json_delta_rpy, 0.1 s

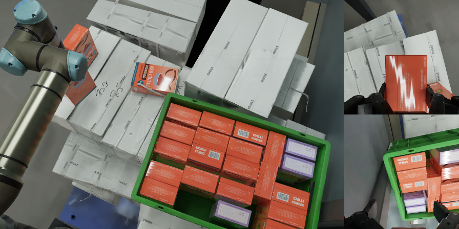R 373 -375 430, 47 -1 -88, 2 100 1, 88. L 544 562 285, 0 1 -100, 23 97 0, 60. Camera 244 -30 1271, 31 17 -93, 47 -88 0

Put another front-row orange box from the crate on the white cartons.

{"left": {"position": {"x": 7.2, "y": 25.7, "z": -10.9}, "rotation": {"roll": 0.0, "pitch": 0.0, "yaw": 2.7}, "grip": 0.34}}
